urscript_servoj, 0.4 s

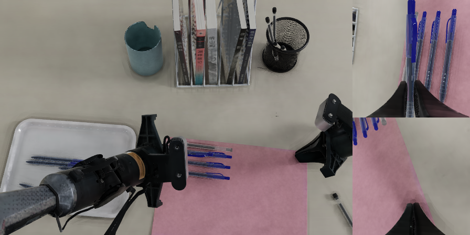R joints -18 119 -54 49 62 -110, 288 -241 15, -5 69 -72, 80 -40 -44, 0. L joints -46 97 -38 12 -6 37, 271 24 70, 45 -47 -76, -87 -5 -49, 7. Camera 3 -4 853, 40 2 -92, 1 -100 -2
servoj([-0.3183, 2.0776, -0.9358, 0.8540, 1.0759, -1.9169]) # right
rq_move(255) # right
servoj([-0.7974, 1.6898, -0.6593, 0.2174, -0.1077, 0.6413]) # left
rq_move(236) # left

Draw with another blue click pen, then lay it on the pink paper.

servoj([-0.3160, 2.0852, -0.9352, 0.8475, 1.0577, -1.9154]) # right
servoj([-0.8436, 1.8635, -0.7683, 0.3300, -0.3846, 0.2227]) # left
rq_move(255) # left
